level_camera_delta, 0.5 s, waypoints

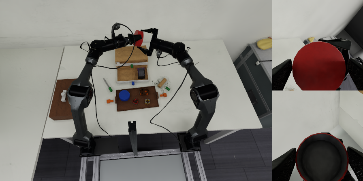R 22 594 660, -83 15 54, -23 79 -57, 84. L -9 582 657, 92 7 39, 32 -70 -64, 96. Camera 954, -1 87 49, 100 1 0

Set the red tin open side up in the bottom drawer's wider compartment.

R496499500502499495489 L445512475497497506501
